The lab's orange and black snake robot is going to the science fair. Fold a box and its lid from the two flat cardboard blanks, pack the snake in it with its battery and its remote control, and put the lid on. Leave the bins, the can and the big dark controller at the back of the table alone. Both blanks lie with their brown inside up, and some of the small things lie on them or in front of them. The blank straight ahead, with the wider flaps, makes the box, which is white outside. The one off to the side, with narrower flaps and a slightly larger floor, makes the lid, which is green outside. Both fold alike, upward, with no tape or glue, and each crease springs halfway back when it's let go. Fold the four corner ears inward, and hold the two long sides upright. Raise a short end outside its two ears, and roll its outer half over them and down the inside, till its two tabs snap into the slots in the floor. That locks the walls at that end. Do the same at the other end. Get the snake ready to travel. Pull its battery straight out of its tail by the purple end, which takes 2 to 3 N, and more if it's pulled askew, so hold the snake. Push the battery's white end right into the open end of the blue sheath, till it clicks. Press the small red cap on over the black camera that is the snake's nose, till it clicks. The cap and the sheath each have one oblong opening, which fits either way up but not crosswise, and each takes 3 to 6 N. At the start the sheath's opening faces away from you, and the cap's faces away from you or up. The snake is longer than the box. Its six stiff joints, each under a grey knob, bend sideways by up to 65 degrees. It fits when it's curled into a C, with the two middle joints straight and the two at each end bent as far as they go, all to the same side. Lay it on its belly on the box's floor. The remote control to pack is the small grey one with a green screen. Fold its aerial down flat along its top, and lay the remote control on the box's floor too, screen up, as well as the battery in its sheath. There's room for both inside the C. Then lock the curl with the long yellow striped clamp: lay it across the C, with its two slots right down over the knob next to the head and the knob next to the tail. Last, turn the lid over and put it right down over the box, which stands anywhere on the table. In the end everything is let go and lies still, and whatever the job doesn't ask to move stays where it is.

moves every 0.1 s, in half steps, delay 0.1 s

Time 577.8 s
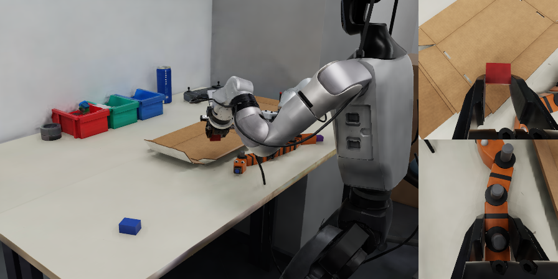C521 R536614527453577458434501575028e603576555 L505602526492574567599499512028e525576458

R504506499 L519486460507518499490
R504506499 L513482460508518501490
R504506499 L515486446507520499490e512472430
R504506499 L515492425504522499490
R504506499 L512484461507516499490
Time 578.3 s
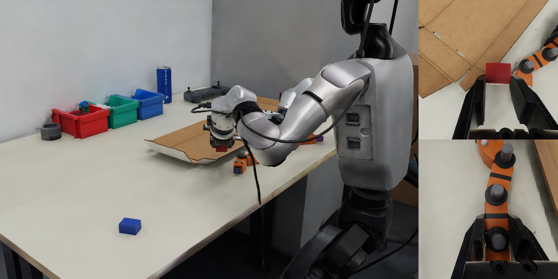C521 R536614527453577458434501575028e603576555 L509603512503574567600498498028e527572443

R504506499 L510480463508516501490
R504506499 L509484445507518502490
R504506499 L509488424505522503490
R504506499 L502480459508516504490
R504506499 L498486463508516506490
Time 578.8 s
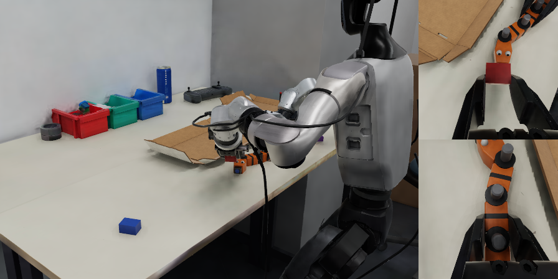C521 R536614527453577458434501575028e603576555 L514603499515572567598495483028e533567431

R504506499 L503500453504516505490
R504506499 L500506456501510504490
R504506499 L492510491504504507490
R504506499 L491520511502500506490
R504506499 L495530512
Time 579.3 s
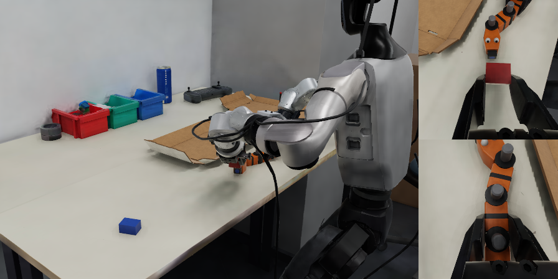C521 R536614527453577458434501575028e603576555 L517605493521571567596497473028e537566426

R504506499 L495530509
R504506499 L495524507
R504506499 L494518505
R504506499 L493514504
R504506499 L491512505
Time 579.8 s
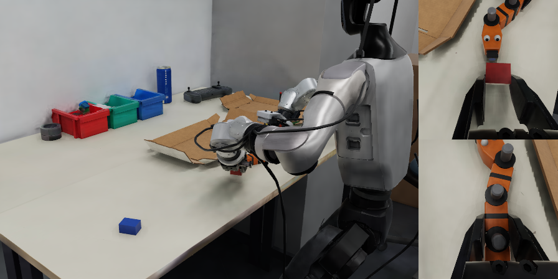C521 R536614527453577458434501575028e603576555 L518611496521571567596497473028e537569429

R504506499 L491512505
R504506499 L493512504
R504506499 L493508501
R504506499 L492502499
R504506499 L489498499
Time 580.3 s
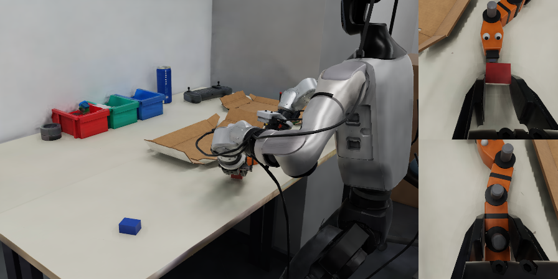C521 R536614527453577458434501575028e603576555 L518614497521571567596497473028e536571430

R504506499 L489496499
R504506499 L489496496
R504506499 L489496496
R504506499 L490496498
R504506499 L495500497
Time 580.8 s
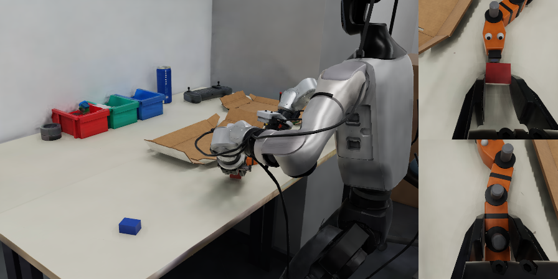C521 R536614527453577458434501575028e603576555 L517614497520571567596498473028e536571430

R504506499
R504506499
R504506499
R504506499
R504506499
R504506499 L501506507
R504506499 L503512513500496500490
R504506499 L503512513
R504506499 L502506506
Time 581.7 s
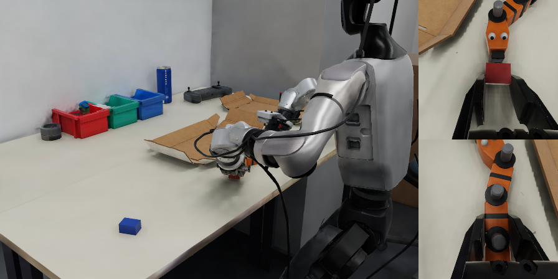C521 R536614527453577458434501575028e603576555 L517615498519571568597498475028e536572431

R504506499 L503500510
R504506499 L504500515
R504506499 L507500518
R504506499 L508500519
R504506499 L508500519
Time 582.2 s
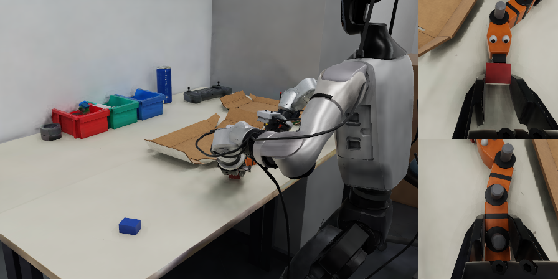C521 R536614527453577458434501575028e603576555 L517615500518571568597498476028e536573432

R504506499 L508500519
R504506499 L508498522
R504506499 L508498522
R504506499 L507498518
R504506499 L505498512
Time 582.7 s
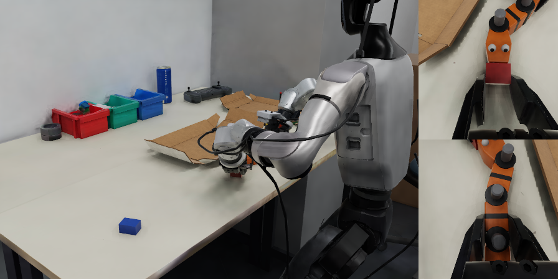C521 R536614527453577458434501575028e603576555 L518616503518572567597498477028e535574434

R504506499 L505498509
R504506499 L505498509
R504506499 L505496509
R504506499 L505496509
R504506499 L506498508
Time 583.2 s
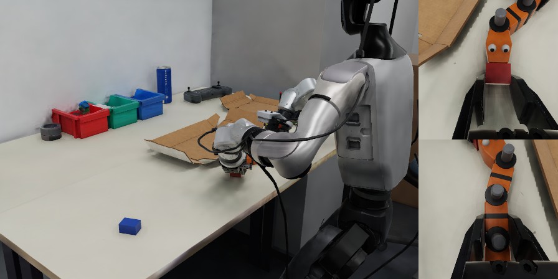C521 R536614527453577458434500575028e603576555 L518616503517572567597498477028e535574434

R504506499 L505498506
R504506499 L505498506
R504506499 L505498506
R504506499 L506498510
R504506499 L509498516
R504506499 L509498514
R506506498 L508498509
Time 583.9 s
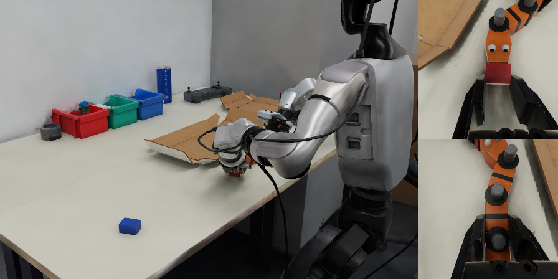C521 R536614528452577458434500575028e603576555 L518616505517572567597499477028e534574435

R505506496 L509498505
R505506496 L509498505
R505506496 L509498505
R505506496 L509498505
R505506496 L509498505
R505506496 L509498505
R505506496 L509498505
R505506496 L509498505
R505506496 L508498501
R505506496 L506498495
R505506496 L505498493
R505506496 L503498487
R505506496 L499498490
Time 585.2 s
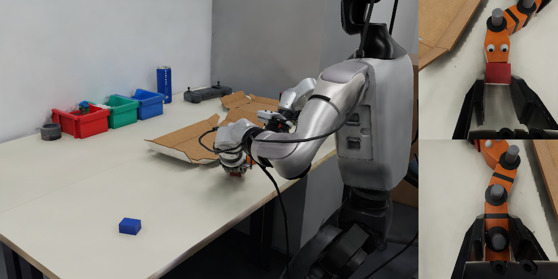C521 R536614528452577458434500575028e603576555 L518616504517572568597499476028e535574435

R505506496 L499498493
R506506498 L498498494
R506506498 L498498494
R506506498 L496498495
R504506499 L497498497
R504506499 L497498497
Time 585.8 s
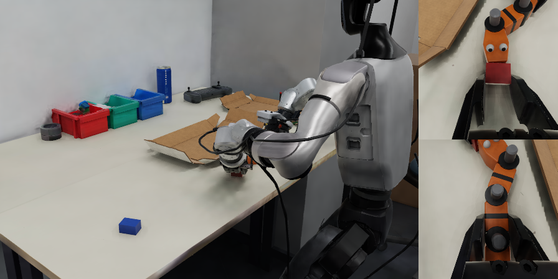C521 R536614527453577458434500575028e603576555 L519616504519571568597498475028e535574434

R504506499 L496498498
R504506499
R506506500
R504506502
R504506502 L498500504
R504506502 L501500510
R504506502 L502500514
R504506502 L504500517
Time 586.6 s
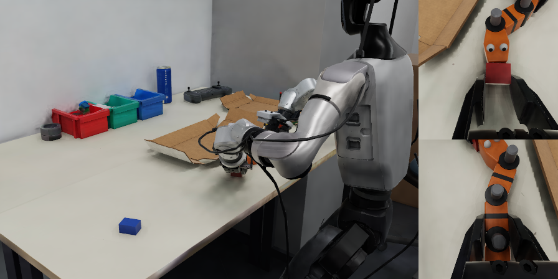C521 R536614527453577458434501575028e603576555 L518616504518572567597498476028e535574434

R504506502 L506500513
R504506502 L508500509
R504506502 L509500508
R504506502 L509500508
R504506502 L509500508
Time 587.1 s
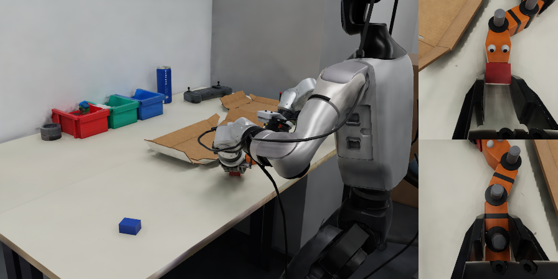C521 R536614527453577458434501575028e603576555 L517616505517572567597498477028e534574435

R506506500 L511500507
R506506500 L509500505
R504506499 L509500505
R504506499 L509500505
R506506500 L509500505
R504506499 L509500505
R504506499 L509500505
R504506499 L509500505
R504506499 L509500505503502497517
R504506499 L509500505503502497517
R504506499 L508500504502502499514
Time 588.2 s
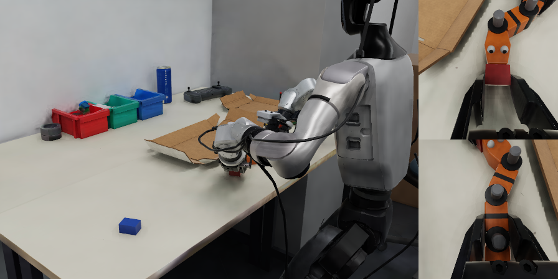C521 R536614527453577458434500575028e603576555 L519615506518571568597499476036e534575435

R504506499 L495504491
R504506499 L495504491
R504506499 L496502495
R504506499 L497502497
R504506499 L493472498499502498500
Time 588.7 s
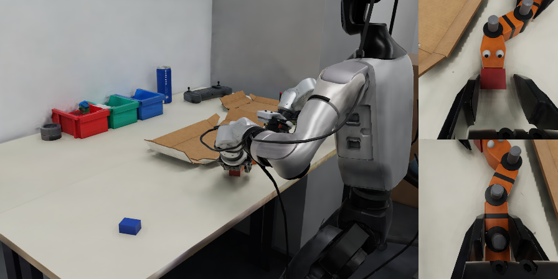C521 R536614527453577458434500575028e603576555 L519615506518571568597499475044e534575436

R504506499 L488442502502506499500
R504506499 L476450528503520497494
R504506499 L467474554506532498494
R504506499 L472500542503526497500
R504506499 L480530522499520498473
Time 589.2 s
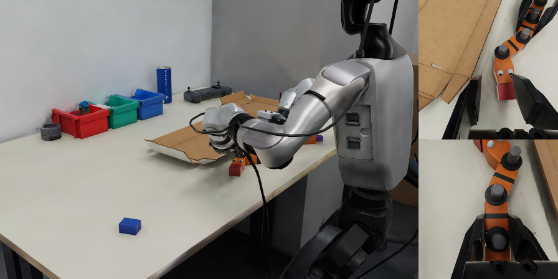C521 R536614527453577458434500575028e603576555 L514607512527568568593499464039e528572441

R504506499 L484542518499518498473
R504506499 L496542508501512502474
R504506499 L511542485497506503486
R504506499 L531524469
R504506499 L540506464
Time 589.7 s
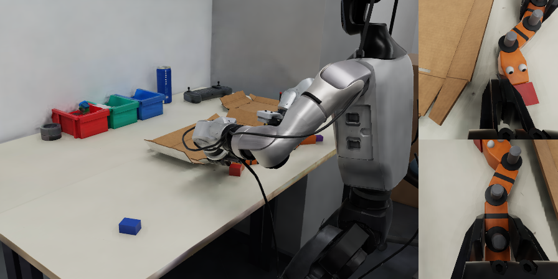C521 R536614527453577458434500575028e603576555 L514615512534569564590497456000e528575446

R504506499 L553496463
R504506499 L558490470
R504506499 L563490476
R506506500 L567490480504504499500
R506506500 L567490493506504500500
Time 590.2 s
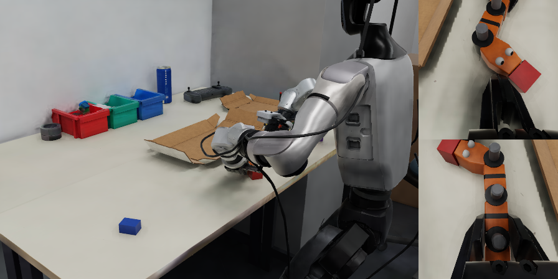C521 R536614527452577458434500575028e603576555 L525617503533570563590497456000e533573435

R504506499 L571490501506502500500
R504506499 L570490509
R504506499 L570490515
R504504499 L565494521
R504504499 L565498524
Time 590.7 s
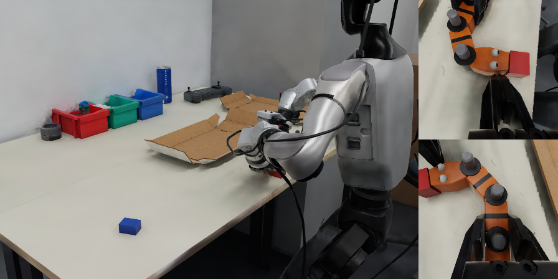C521 R536614527452577458434500575028e603576555 L539615503533569564590498456000e538573430

R504504499 L549500524
R504504499 L535500526
R504504499 L520500517
R504504499 L512500511
R504504499499500498522 L500488494
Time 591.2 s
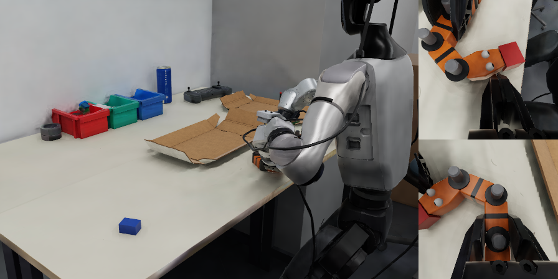C521 R536614527452577458434500575028e603576555 L547616507534570563590497456000e539576432

R504504499499500498522 L490480479506504500500
R508474504499500498518 L493472482
R507438512 L500468494
R506420513 L507470502
R514422520501506510500 L506472500
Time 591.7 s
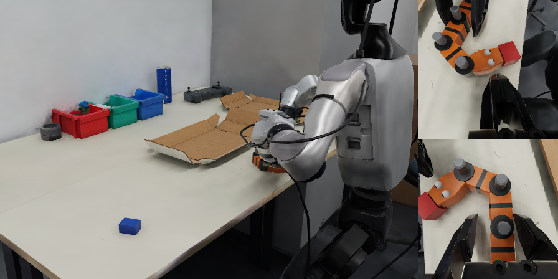C521 R539612528456580458435504576049e605575556 L545612504533569565589499455000e539573430

R534438531499512511500 L506470500
R529452528500510513500 L504476499
R530464530500512513500 L506480500
R538474536500514513500 L504478502
R546478545503518513500 L504478502
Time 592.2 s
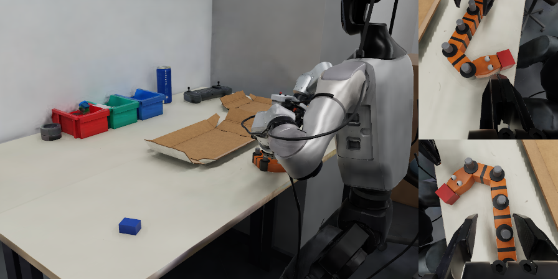C521 R549605534452579461442505582049e615572558 L546606504533568565589499455000e537572430

R540472545504516517500 L507482518497506500514
R541472546504518517500 L511488535496510501505
R541474549506516516500 L515496540494512500500
R538470549506516516500 L521508547489516499504
R546476555506518513500 L519512560488520502509
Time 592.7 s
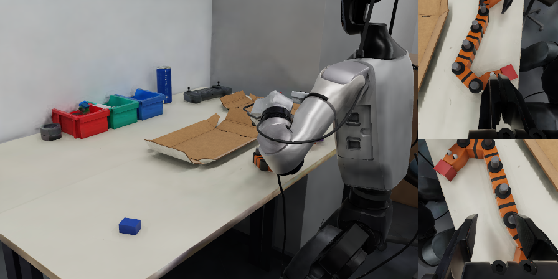C521 R563605543445577468456505589049e634568552 L547601512536569563586501449003e531574439

R544476552506518513500 L521516563488522502505
R543474558507518515500 L519522563486520502515
R543476561510518515500 L514518567488518505515
R542478559509516514500 L510516565490518506508
R523478546512510511500 L504516539491512505500
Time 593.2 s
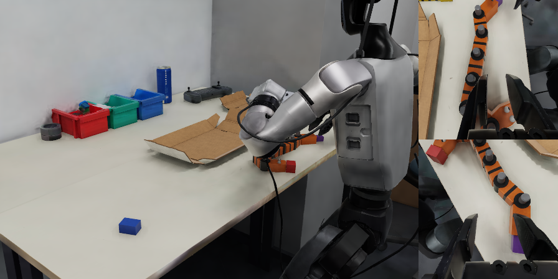C521 R577605552438574475470507595049e647563543 L551602527545572552576499436024e524574460

R519482539511508509496 L503510534494510505515
R521486532508508506500 L504504536495510504515
R524490532507508505500 L505500540498510504509
R518488527507506505500 L500504534498508504500
R513488525507506505500 L500502528501506504500
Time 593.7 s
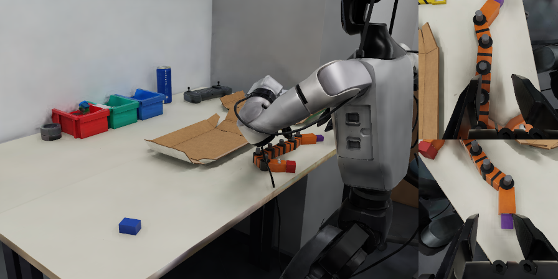C521 R583604558434573481478505597046e650563538 L553603535548575545571497430039e523572471

R511488522507504505500 L501498526501506504500
R510490521507504505500 L501496523501506504500
R510492518507504505500 L501496523501506504500
R510492518507504505500 L500498521501506504500
R510490518507502502500 L500496521501506504500
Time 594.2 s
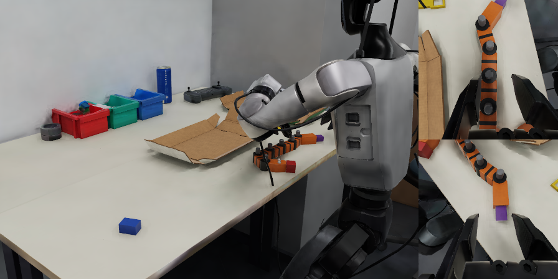C521 R586603561432572484482504598046e651563536 L553604539549576542568497427039e524571476

R503490516507500502500 L500496516501504504515
R500490513507500502500 L498496510503502503515
R498490510507500502500 L498494507503502503508
R496490508507498502500 L498494507
R496490508507498502500 L498494507
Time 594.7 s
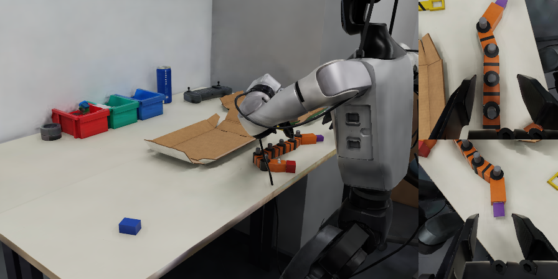C521 R587603562432572485483504598046e652563535 L554604540549577541567496426054e524570478

R496492508507498502500 L498494507
R498492507 L500496506
R498496504 L500498503
hold
hold
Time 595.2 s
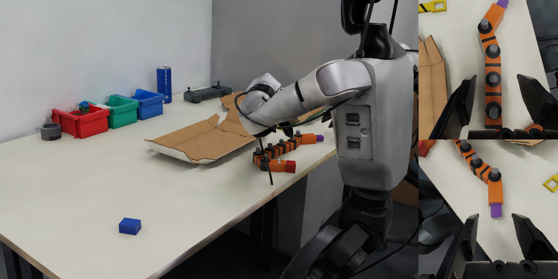C521 R587602563432572487482502598046e652563536 L553604541549577541567498426054e524570478

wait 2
R493520501 L508518509
R487536500 L513534515500498500500
R487546500 L514542517
R490542498 L510540512
R495528497 L506526508
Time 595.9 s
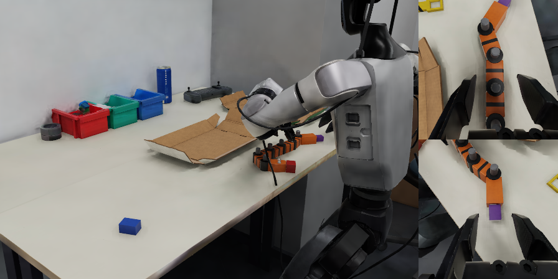C521 R585607563432572487482500598046e650565536 L556608543548577542567498426054e526572480

R497524497 L504522505
R496522498 L504522502
R496522498 L507524502
R496520498 L507522502
R495518497 L507520502500498500500
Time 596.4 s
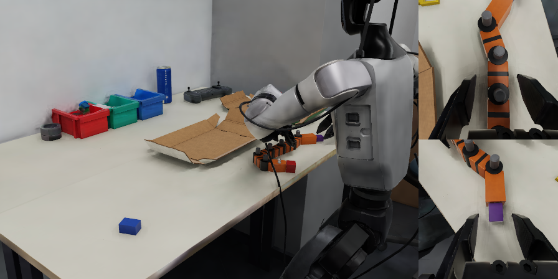C521 R584612563432572487482501598046e649567537 L556613545548577542567499426054e528574481

R495518497 L507520502
R496518495 L507520502
R497512497 L504514499
R499506498 L503508497
R499504498498500501460 L505504496499500498460
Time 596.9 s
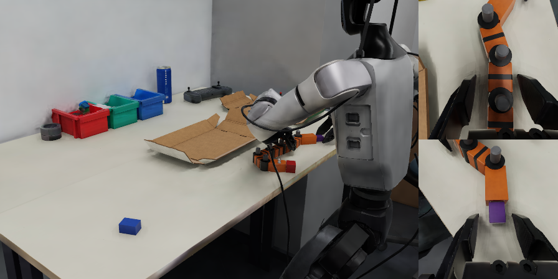C521 R583615563432572487482501598046e648569537 L557616546547577543568499427054e529575481

R499502498498500501460 L505504496499500498460
R497502497498500501469 L505504496499500498461
R497502497497500500481 L503504497499500498474
R497502497497500500481 L503504497499500498473
R497502497498500501481 L503504497499500498473
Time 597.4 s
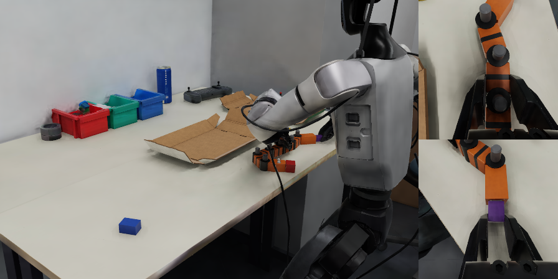C521 R583615563432572487482501598019e648569537 L557616546547577543568499427028e529575481

L503504497
L503504497
L503504497
L503504497
L503504497
L503504497
L503504497
L503504497
L503504497
L503504497
L503504497
L503504497
L503504497
R510502499 L503504497
R521502500 L502504499
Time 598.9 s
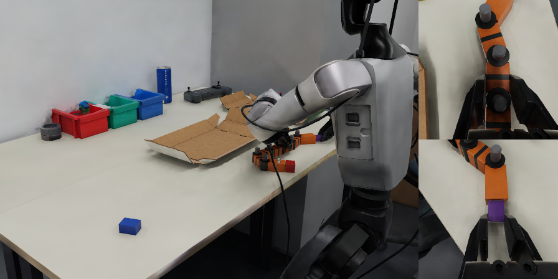C521 R583615563432572487482501598019e648569537 L557616546547577543568499427028e529575481

R535500504 L503504497
R545500510 L500504497
R551500514 L493504498
R555500519 L490504498
R547498515 L493504498
